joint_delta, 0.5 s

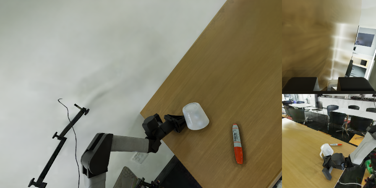R joints 14 148 75 47 25 -83, 569 24 19, 89 -22 -41, 41 -1 91, 5. Camera 372 -399 547, 28 84 -46, 46 -54 -71

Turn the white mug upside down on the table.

R499501510498490534495
